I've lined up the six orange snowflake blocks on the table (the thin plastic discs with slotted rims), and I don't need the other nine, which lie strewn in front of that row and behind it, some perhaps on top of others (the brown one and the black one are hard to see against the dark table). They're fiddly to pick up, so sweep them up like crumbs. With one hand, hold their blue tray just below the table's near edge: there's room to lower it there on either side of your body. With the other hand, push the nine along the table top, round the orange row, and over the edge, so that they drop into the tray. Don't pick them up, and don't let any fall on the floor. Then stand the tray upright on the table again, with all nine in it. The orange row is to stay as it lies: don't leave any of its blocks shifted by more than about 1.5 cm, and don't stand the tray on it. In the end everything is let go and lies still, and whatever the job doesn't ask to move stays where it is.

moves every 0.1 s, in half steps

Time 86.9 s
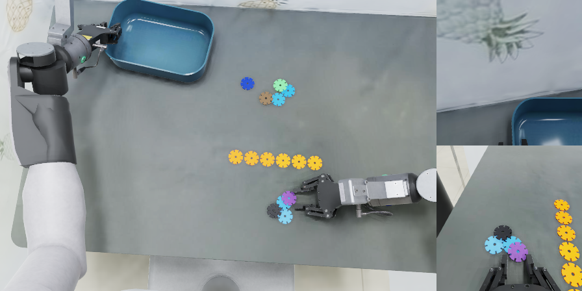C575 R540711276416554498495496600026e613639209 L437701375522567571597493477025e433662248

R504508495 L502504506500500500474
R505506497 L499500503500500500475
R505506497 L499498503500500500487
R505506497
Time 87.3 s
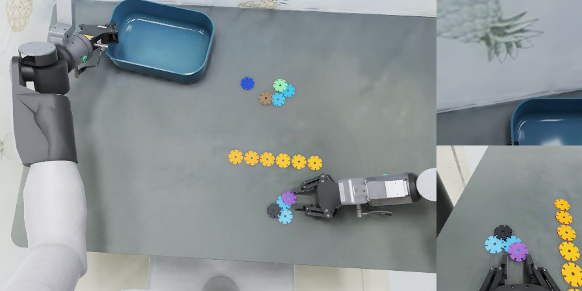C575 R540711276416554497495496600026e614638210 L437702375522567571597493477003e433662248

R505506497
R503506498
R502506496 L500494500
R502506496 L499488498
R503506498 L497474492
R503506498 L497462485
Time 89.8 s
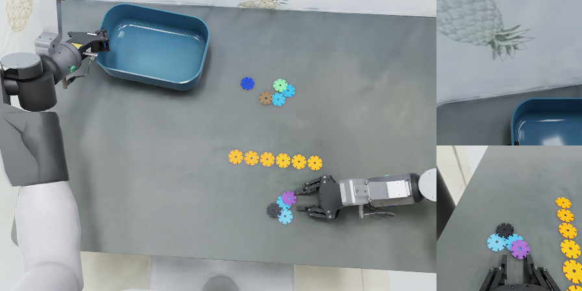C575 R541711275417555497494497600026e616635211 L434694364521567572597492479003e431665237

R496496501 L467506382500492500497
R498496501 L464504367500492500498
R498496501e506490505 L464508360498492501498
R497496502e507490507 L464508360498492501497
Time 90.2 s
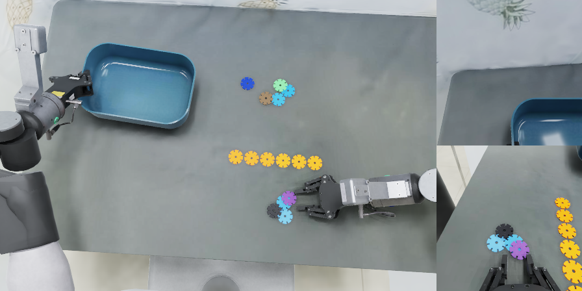C575 R541711275417555497495498600026e616634211 L427694342517566573598493483003e430669217

L464506360499492498498
L463506358499490498497
L460508358498490501498
L463508358498492501498
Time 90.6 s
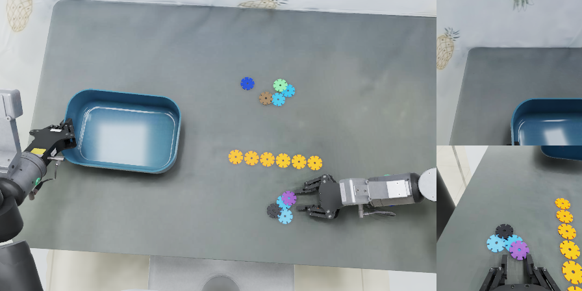C575 R540711275417555497495497600026e617634212 L419694312513566574599492489003e435662186

L464508357497492499498e523424365
L466508356496492501497e526406368
L470510351495494503498
L479510349496494501497
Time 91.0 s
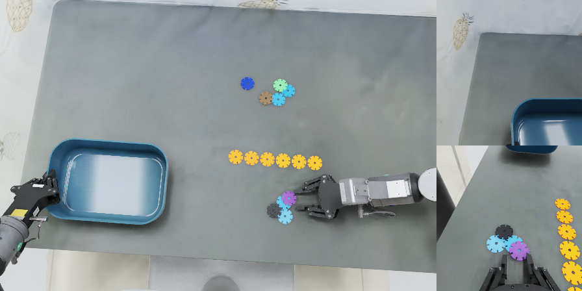C575 R540711275417555497495497600026e617633212 L414694284511565575599492493003e442644162

L486510349496496501498e543364404
L489508350e534354418
Re506490505 L490512344494498502497
Re506490505 L490512344493498500498
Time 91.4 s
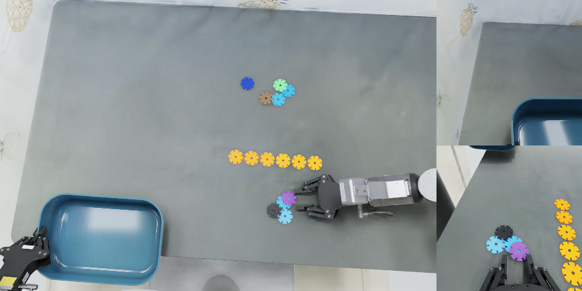C575 R540711275416555497495497600026e617633212 L413694260510565576599493492003e450621149

L489516350493496500497e516374474
L490520356494498499498e500388483
L500542384494498499497
L502560411
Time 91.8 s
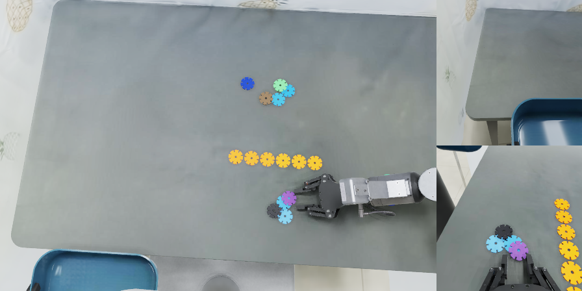C575 R540711275417555497495497600026e617632213 L411699232509566574600493493003e452603145

L510582454e476524500
L511600480e457546501
L518602497
L516600501
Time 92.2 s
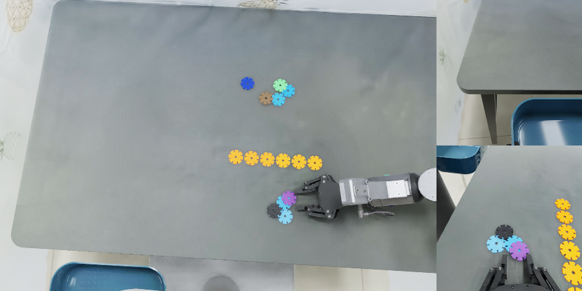C575 R540711275417555497495497600026e617632213 L412718227509567574600493494003e447611146

L513582508e456552511
L510564515e449536511
L514540524
L512524535
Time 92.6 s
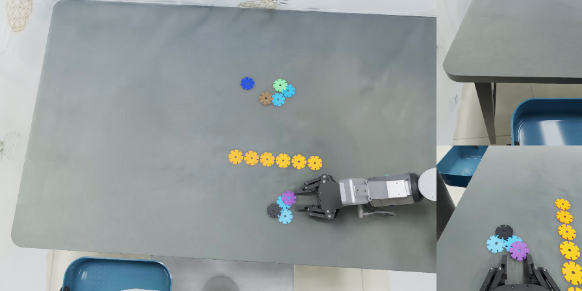C575 R540711275417555497495497600026e617632213 L414729230509567574600493495003e440619148

L507510541e467512506
L505502543e460506506
L509500530
L508500519
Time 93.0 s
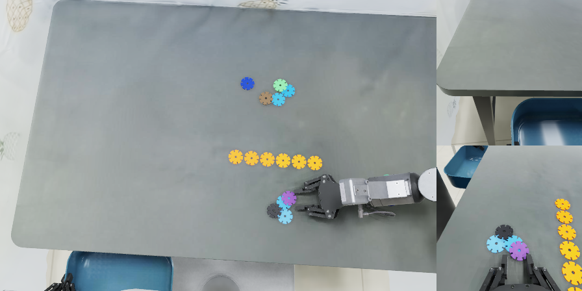C575 R540711275417555497495497600026e617632213 L414730237509567574600493495003e435621149

L505500511
L505500507e487498502
L502500503e487496502
L504500499
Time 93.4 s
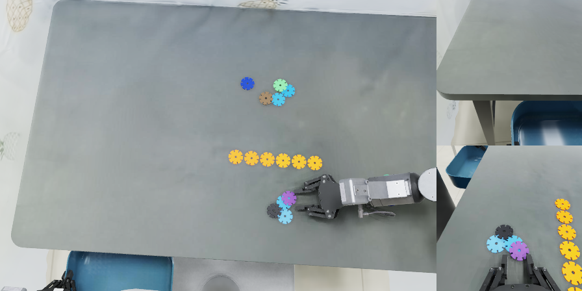C575 R540711275417555497495497600026e617632213 L414730238509567574600493494003e434621149

L504500499
hold
hold
hold
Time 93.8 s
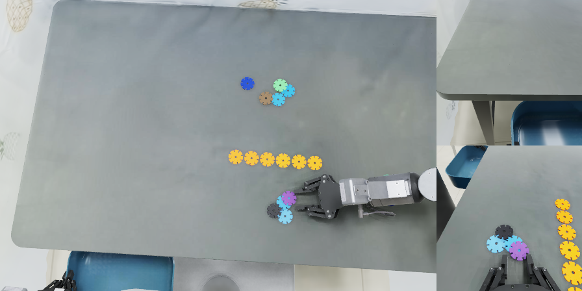C575 R540711275417555497495497600026e617633213 L414730238509567574600493494003e434621149

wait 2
R498506501
R497510502
R486508505
R478502508
R468500510498506501500
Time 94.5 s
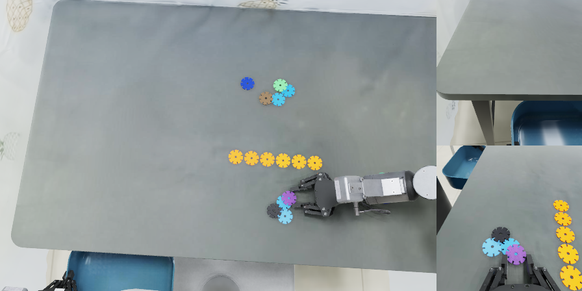C575 R538712277417555498496497600026e616635213 L415730238509567574600493494003e434621149

R459500511498512501500
R447500508500506500500
R437500507
R432500508499496503500
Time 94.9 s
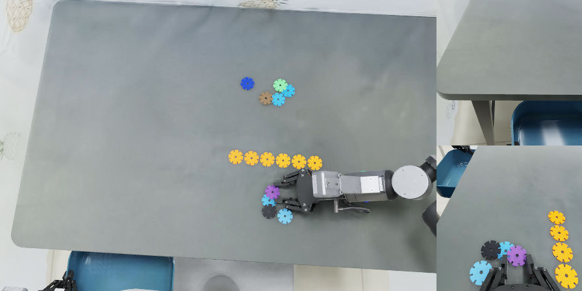C575 R528712279417555501500497600026e613638214 L415730238509567574600493494003e434621149

R431498506499492503500
R431498502500488500500
R431498502500488500500
R432500496501488502500
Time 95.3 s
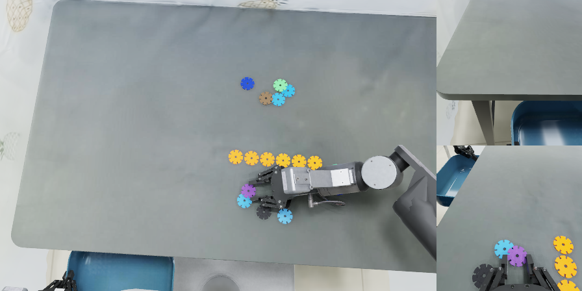C575 R516712280417555496493497600026e609644218 L415730238509567574600493494003e434621149

R432500493501488502500
R433498491498488501500
R433498488498486501500
R435498487500486500500
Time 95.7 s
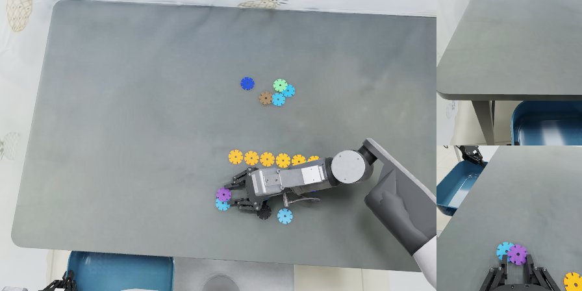C575 R502712278417555488483497599026e602651224 L415730238509567574600493494003e434621149

R435498487500488500500
R434498482500488500500
R435498479499488503500
R436498478499488503500
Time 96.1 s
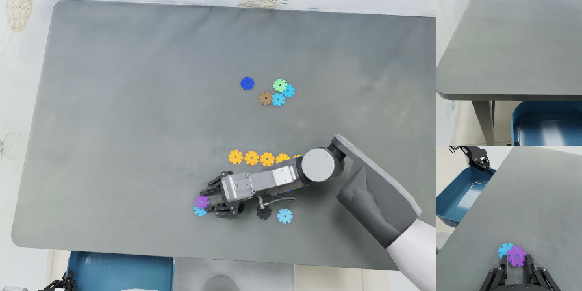C575 R489712274418555481475497597026e595655228 L415730238509567574600493494003e434621149

R436500478500490500500
R437498475500488500500
R437498473500486500500
R439500472500486500500
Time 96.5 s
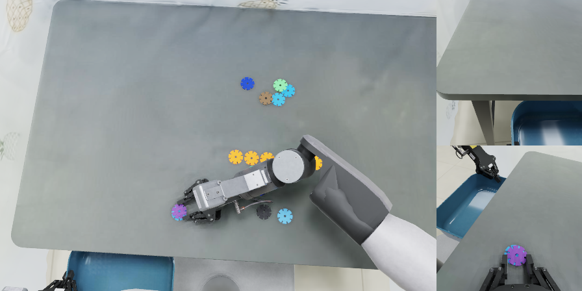C575 R478712269421555474467497594026e588659233 L415730238509567574600493494003e434621149

R439500472498484501500
R440500469498482501500
R442498469500480500500e458502541
R445498465500476500500e455498548
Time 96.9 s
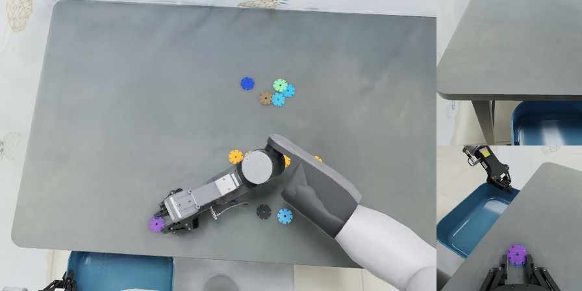C575 R466712263424554464455498589026e579660239 L415730238509567574600493494003e434621149

R446500467502474499500
R447500461500470500500
R447498459500468500500
R452500458500470500500e440484551
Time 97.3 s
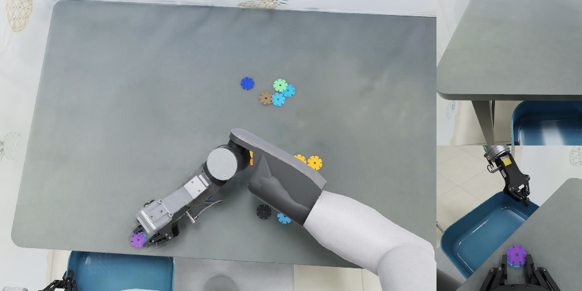C575 R456712254433554449438498578026e568660247 L415730238509567574600493494003e434621149

R454500454500472500500e445480550
R462502458503482498500
R465500456502494499500
R475496464500498500509
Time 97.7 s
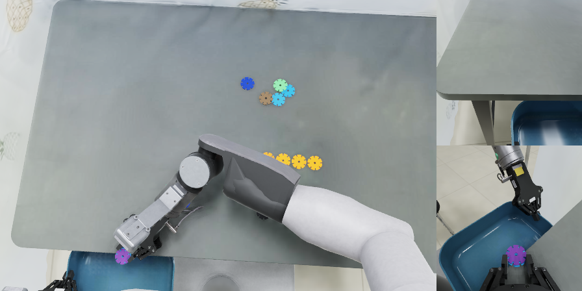C575 R449712247439555443431498572027e561658252 L415730238509567574600493494003e434621149

R480492468498498501509e498494511
R493486486501500502505e508486519
R509484499
R540472512500504500495
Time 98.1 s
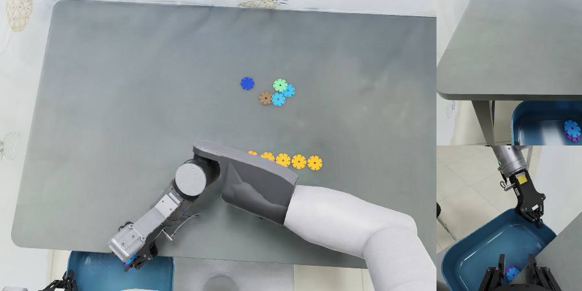C575 R449709244439555443431497572033e564656253 L415730238509567574600493494003e434621149

R565462516500508500495
R603468529500514500493
R625472533500516500500e629462476
R641488536501518497500e633450464
